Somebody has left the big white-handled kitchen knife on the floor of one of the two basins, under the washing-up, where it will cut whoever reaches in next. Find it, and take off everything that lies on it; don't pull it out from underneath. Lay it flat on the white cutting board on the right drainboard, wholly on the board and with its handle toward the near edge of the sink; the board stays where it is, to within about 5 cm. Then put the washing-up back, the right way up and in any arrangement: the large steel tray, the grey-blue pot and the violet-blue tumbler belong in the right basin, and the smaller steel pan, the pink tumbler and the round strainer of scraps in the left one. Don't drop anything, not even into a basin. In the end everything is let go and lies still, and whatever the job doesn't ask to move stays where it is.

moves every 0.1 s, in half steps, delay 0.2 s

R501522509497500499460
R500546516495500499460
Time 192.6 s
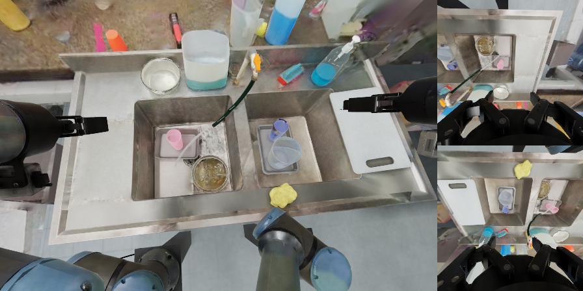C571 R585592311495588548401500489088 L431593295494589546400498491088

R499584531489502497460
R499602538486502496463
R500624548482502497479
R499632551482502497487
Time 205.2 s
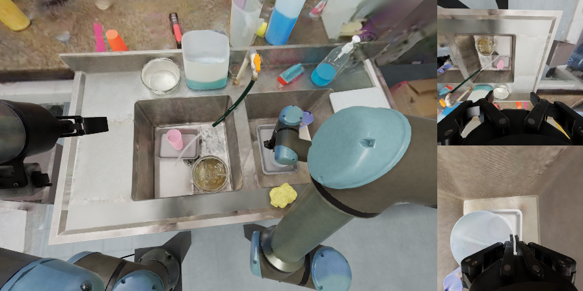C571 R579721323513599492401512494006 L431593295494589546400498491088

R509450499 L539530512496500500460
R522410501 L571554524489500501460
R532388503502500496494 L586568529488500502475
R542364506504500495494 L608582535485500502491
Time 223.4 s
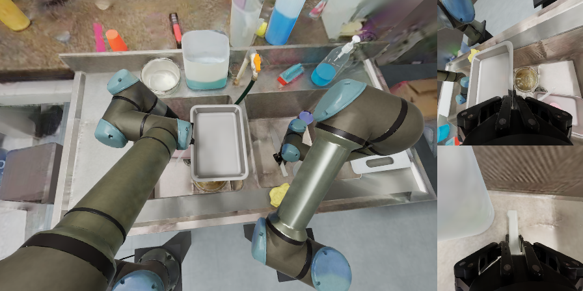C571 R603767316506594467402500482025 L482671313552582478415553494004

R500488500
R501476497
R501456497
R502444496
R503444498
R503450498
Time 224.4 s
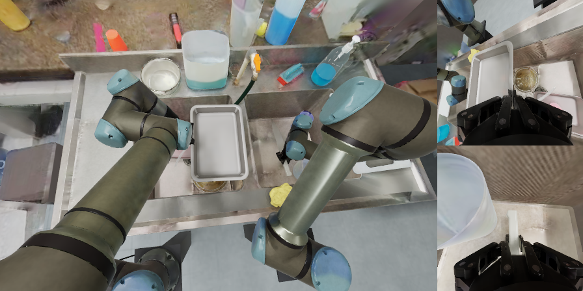C571 R603754315507594466402500482025 L482671313552582478415553494004

R496474493
R490450487
R481414474499502498490
R473396465499504498490
R488372463 L517488502
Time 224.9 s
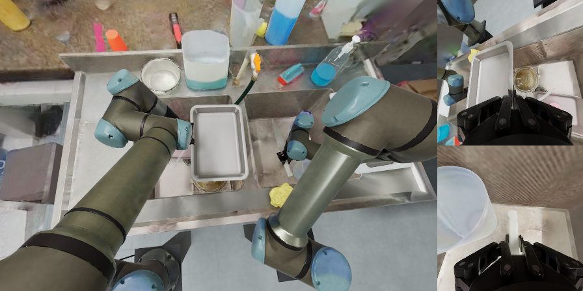C571 R602747313507594466402500482025 L482671313552582478415553494004

R505362469502504499490 L534478503
R540358486 L576476507502498503496
R564364498503504501490 L603484510504496507496
R587372510 L634496513505496509496
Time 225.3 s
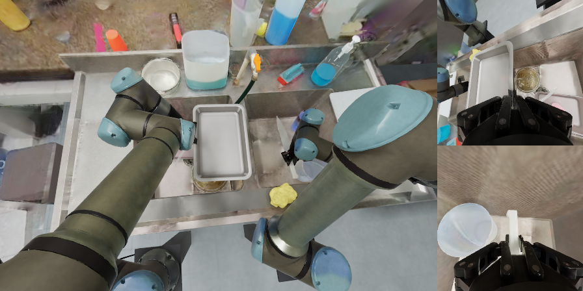C571 R602722307506594466401501485025 L487669314552583478415552494004

R593374514504502500490 L645502516503498510496
R603382515 L653510521503498510496
R608388516503502501490 L650512525506498510496
R618400520 L644522530507502512496
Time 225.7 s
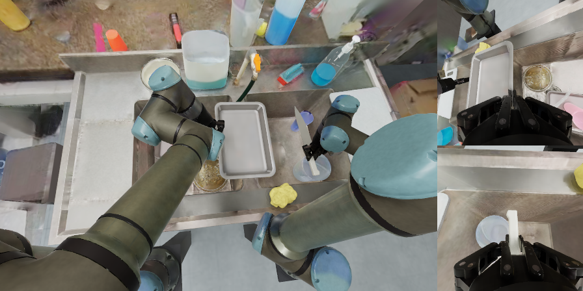C571 R618699308506594467401501486025 L513669317547586481412547494004

R622406520 L640528535507506512496
R631422519501500502490 L629542544508510514496
R636432521 L622550548509512516496
R645452523498502504490 L611570556511522519496
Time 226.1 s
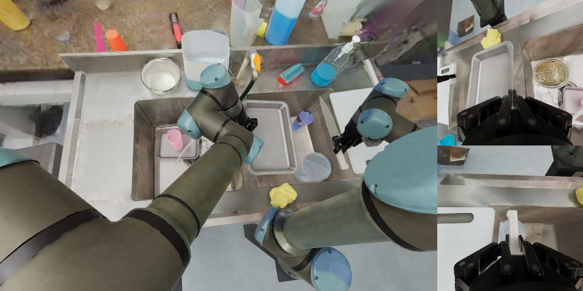C571 R638684311505594467401500486025 L536673322541590484409541497004

R648462521 L604582558511528519496
R640480519497502502490 L588602560510538522496
R628490519497502502490 L576608560508544523496
R593518514 L564620560506550522496
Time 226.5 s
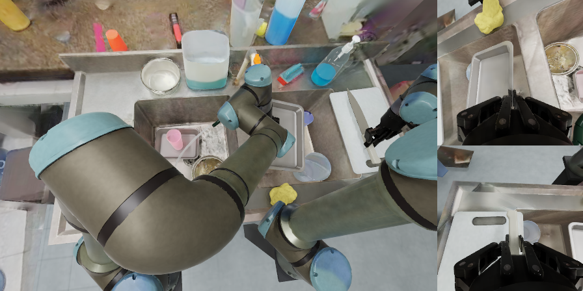C571 R667674316503594466401498487025 L559688333526595485405528516004

R565538509 L560622556503554521496
R527562503 L562624543497554518496
R514570504 L565620532491556517496
R502562499 L564612519488548511496
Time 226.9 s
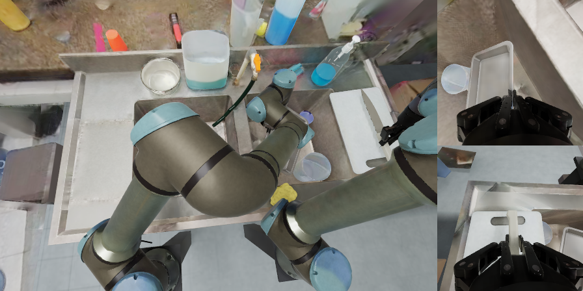C571 R680678318502594465401497488025 L569708342509598482411516544004

R499548498 L560606512489544509496
R499522498500500500521 L538604510491530505496
R500510500498500501521 L519604512493520504496
R500500500500500500521 L494612517497508502496
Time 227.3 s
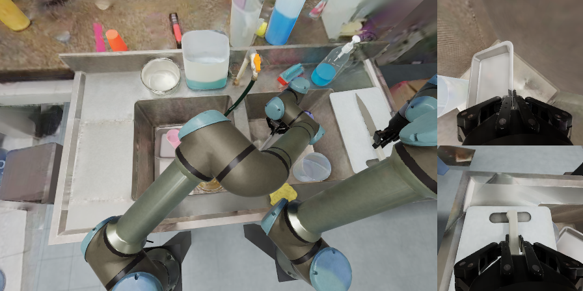C571 R681689318502594465401497488025 L581731346494596474429514569004

R501500502500500500513 L481620520
R500502500 L477608520
L480590518
L486562512501500502495
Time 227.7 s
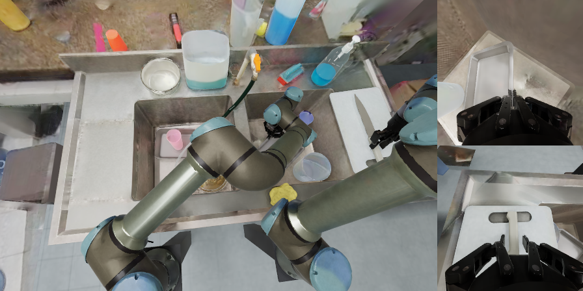C571 R681689318502594465401497488046 L580751349492596473432515572006

L487548510501500502494
L494522506500500500537
L496510505500498500537
L498502504500498500536
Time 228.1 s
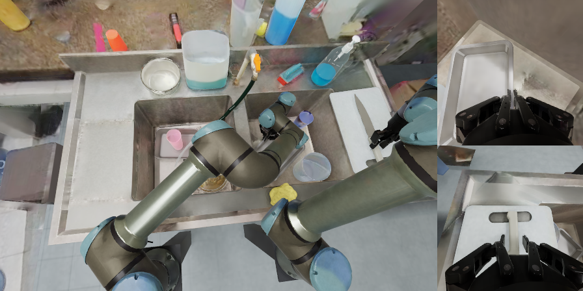C571 R681689318502594465401497488046 L578760351492596473432514572008

L497502502500500500526
L497502502500500500513
hold
hold
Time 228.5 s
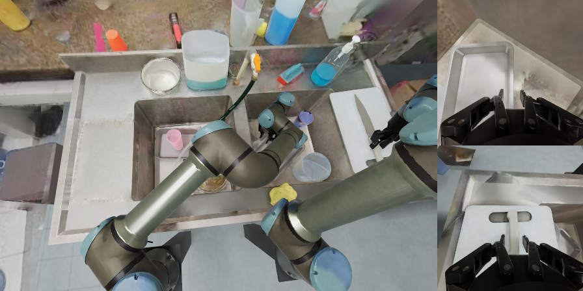C571 R681689318502594465401497488046 L578760351492596473432514572044

hold
hold
R500474504 L499476503
R499448510 L501450506
R502402515504500500500 L500404507
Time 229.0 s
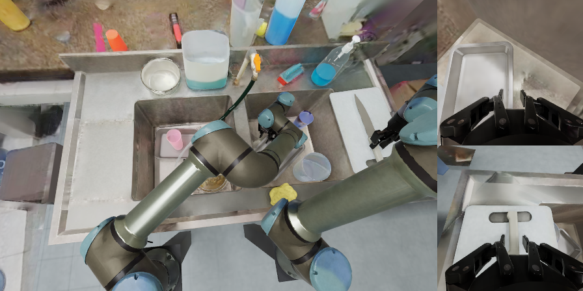C571 R681689318501594465401497488046 L578760351492596473431514571044

R500376516507500500500 L500376507
R501366506518500499500 L485356495504502500500
R501372495525500499500 L474350483506502499500
R502400487525500499500 L464346472508502498500
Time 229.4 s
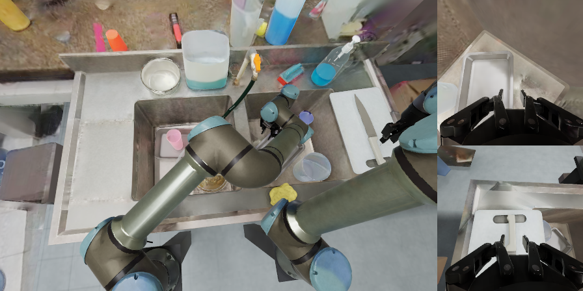C571 R681672320501595468401497488046 L577744352492596473431514571044

R501426490519500501500 L463346468508502498500
R500464496510500501500 L455350466508502498500
R499484498 L451354466508502498500
L436362465508502498500
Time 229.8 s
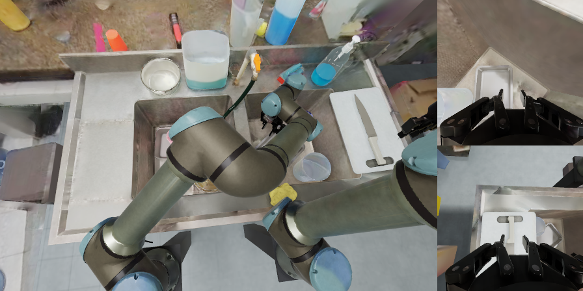C571 R681654318501598482401498488046 L568714346492597478432511573044

L423370466508500498500
L406386464505500497500
L397400465505500497500
L382416464505500497500
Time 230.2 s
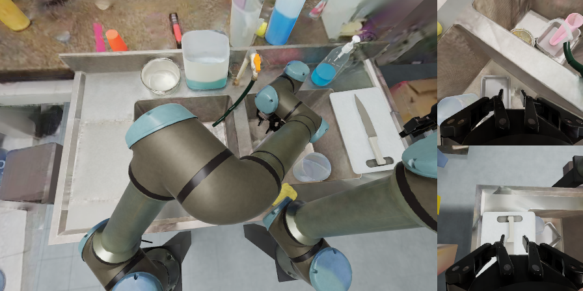C571 R681654318500598482401498488046 L557694340493598482433509574044

L374424461507498496500
L379440466505498497500
L390450469505498497500
L418466478
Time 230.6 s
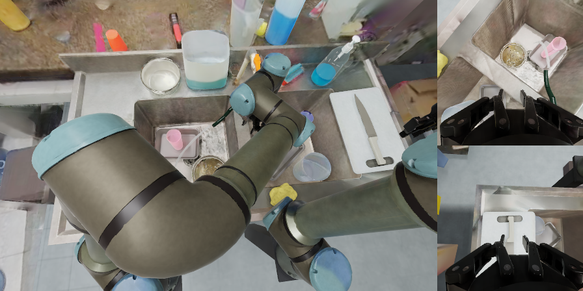C571 R681654318500598482401498488046 L532678332495599485432507573044

L439472482
L471484494
L486490496
L500496500
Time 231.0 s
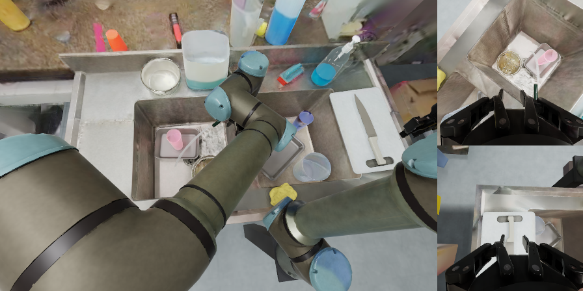C571 R681654318500598482401498488046 L520673329495599486432507573044

hold
hold
hold
hold
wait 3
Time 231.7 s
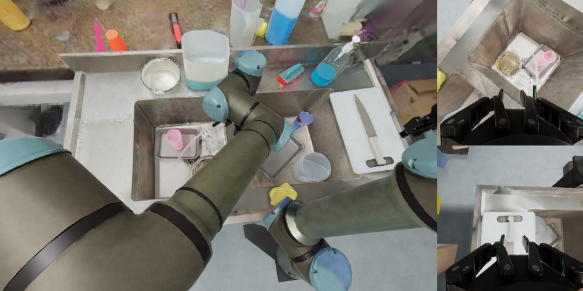C571 R681654318500598482401498488046 L519673329495599486432507573044

hold
hold
hold
hold
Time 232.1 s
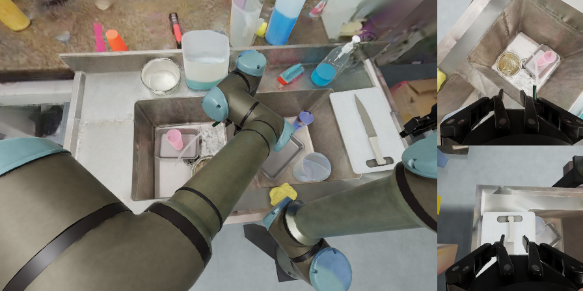C571 R681654318500598482401498488046 L519673329495599486432507573044

hold
hold
hold
hold
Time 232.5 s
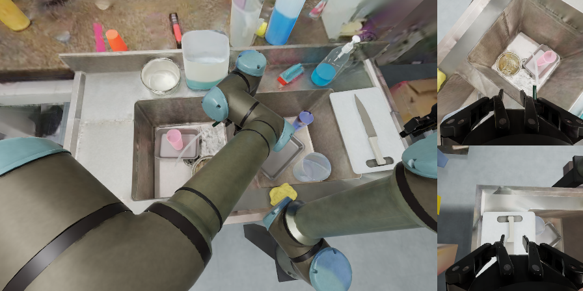C571 R681654318500598482401498488046 L519673329495599486432507573044

hold
hold
hold
hold
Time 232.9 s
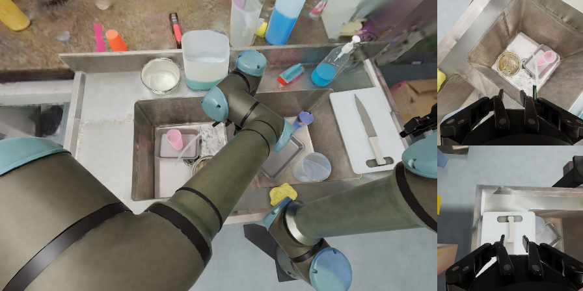C571 R681654318500598482401498488046 L519673329495599486432507573044

done
